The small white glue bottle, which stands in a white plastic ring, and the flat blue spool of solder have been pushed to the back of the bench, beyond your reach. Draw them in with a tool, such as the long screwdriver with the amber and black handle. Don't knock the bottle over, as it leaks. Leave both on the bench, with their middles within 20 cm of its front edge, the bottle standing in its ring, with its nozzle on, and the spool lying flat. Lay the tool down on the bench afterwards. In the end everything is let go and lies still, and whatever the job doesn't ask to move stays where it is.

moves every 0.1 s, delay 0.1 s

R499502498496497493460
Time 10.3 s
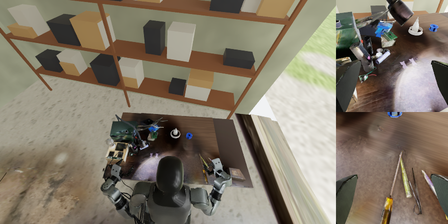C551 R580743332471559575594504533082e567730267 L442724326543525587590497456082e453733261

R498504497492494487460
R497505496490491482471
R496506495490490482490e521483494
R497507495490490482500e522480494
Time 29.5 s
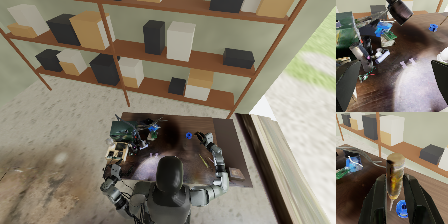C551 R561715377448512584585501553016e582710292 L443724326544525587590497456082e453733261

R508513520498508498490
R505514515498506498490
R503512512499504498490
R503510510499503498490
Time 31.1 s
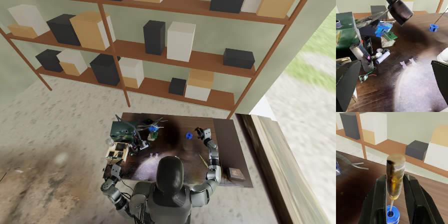C551 R564720390460514590591501540016e574712302 L443724326544525587590497456082e453733261

hold
R500503498
R501506496
R501509497
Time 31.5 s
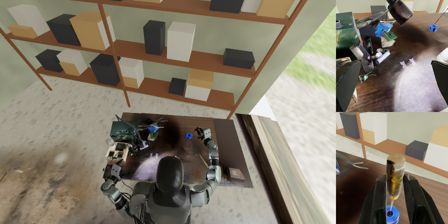C551 R564721389460514590591501541016e574713302 L443724326544525587590497456082e453733261

R501510498
R501512500
R501515501
R500516501
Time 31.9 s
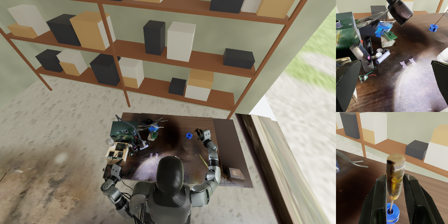C551 R564725389460514591591501540016e573714302 L443724326544525587590497456082e453733261

R500514502
R500507493500497499490
R500503485499493499490
R499500473498488498490
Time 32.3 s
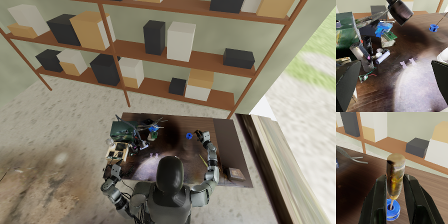C551 R564729387457515589590499543016e574715300 L443724326544525587590497456082e453733261

R498499467498486500490
R498497462498484500490
R496495461498483500490
R496494460498482500490
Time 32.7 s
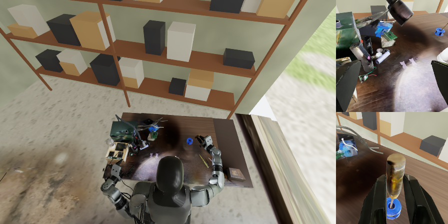C551 R564729376444519581582498557016e578715294 L443724326544525587590497456082e453733261

R496494460498482500490
R497494460499482500490
R497495460499483500490
R497495460498483500490
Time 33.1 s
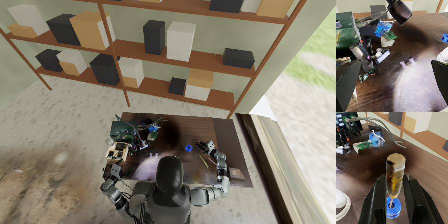C551 R562729361428523565567499574016e583712286 L443724326544525587590497456082e453733261

R497495464498485500490
R499495474499489500490e503499489
R499495479500492501490e502500491
R501497481499493500490
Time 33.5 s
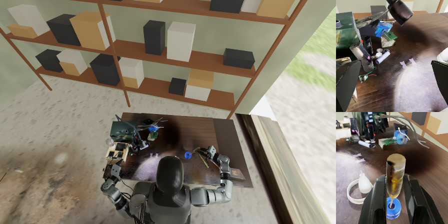C551 R560727349417524550552499586016e585711281 L443724326544525587590497456082e453733261

R501499482498493499490
R501498485499495500490
R501498488499496501490
R502498491
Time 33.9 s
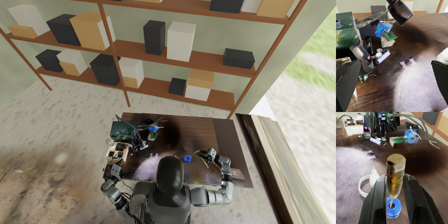C551 R559727344414527543544499590016e585710279 L443724326544525587590497456082e453733261

R502498493499498501490
R502499492
R502499491499498501490
R502499491499498501490e504490496
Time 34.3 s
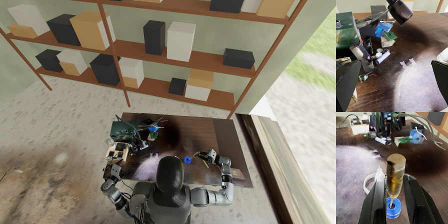C551 R558727342412527540541499591016e586710278 L443724326544525587590497456082e453733261

R503498494e505490498
R503500496
R503501498498501502490
R503501499
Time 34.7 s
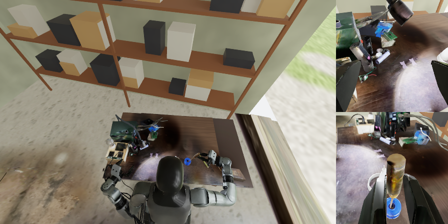C551 R558726340411527537538499592016e586707278 L443724326544525587590497456082e453733261

R504501500
R503500500
R503500500
hold
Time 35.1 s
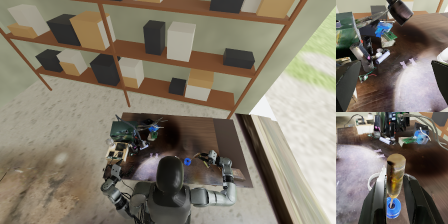C551 R558727340411527537539499592016e587707278 L443724326544525587590497456082e453733261

hold
hold
hold
hold
R497487502499500497490
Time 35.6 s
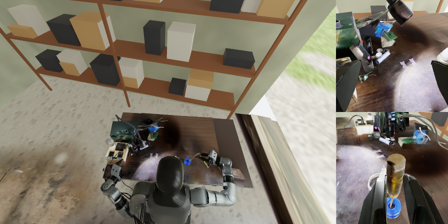C551 R559727340411526538539500592016e587705278 L443724326544525587590497456082e453733261

R494473505498500494490
R490467505497499488490
R489471504497499485490
R489484501496498481490
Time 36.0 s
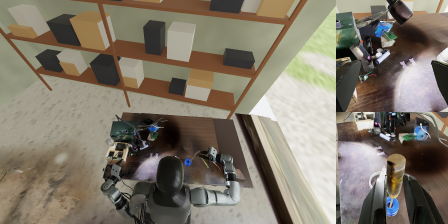C551 R557718341416541535538499593016e589697278 L443724326544525587590497456082e453733261

R490495498496498480490
R491505497495498479490
R492512496494499477490
R493516496494499476490
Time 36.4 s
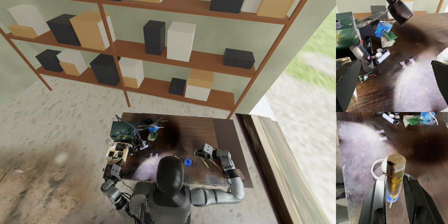C551 R553716340425560529534497594016e589689280 L443724326544525587590497456082e453733261

R495520495494499476490
R498524494494500476490
R499527494494500475490
R501530494493500475490
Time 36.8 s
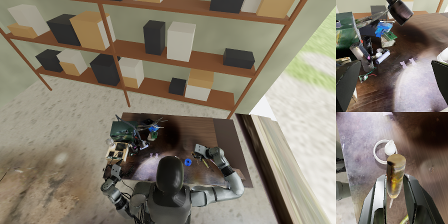C551 R549721338444580522530495595016e588686285 L443724326544525587590497456082e453733261

R502531495494500475490
R505534494494500474490
R506534494495500474490
R509535493495500474490
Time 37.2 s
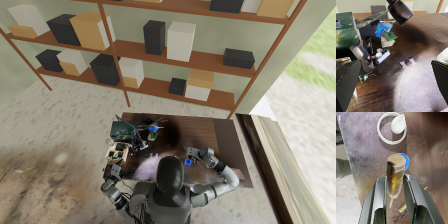C551 R547731335467594513526496597016e585688294 L443724326544525587590497456082e453733261

R511536493496500474490
R513538493496499474490
R515538493497498475490
R518537493498498475490
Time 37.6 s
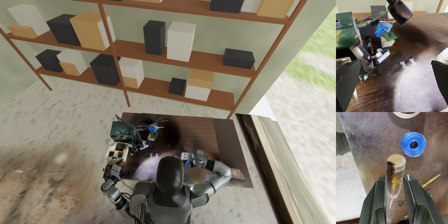C551 R549746330499600501522500598016e579693305 L443724326544525587590497456082e453733261

R520536494498498476490
R515524498500499483490
R517523499501499484490
R518527497501498482490
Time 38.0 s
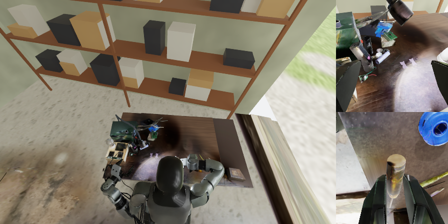C551 R554756326519598495521501598016e574697310 L443724326544525587590497456082e453733261

R517526496500497484490
R517527493498498485490
R517530493499498485490
R516530495499498486490
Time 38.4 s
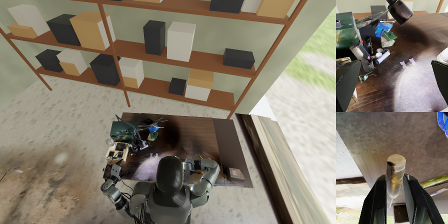C551 R559766323535593493519500598016e569702313 L443724326544525587590497456082e453733261

R512526499500499490490
R507522504501498495490
R503514506502497497523
R502505508503497498523
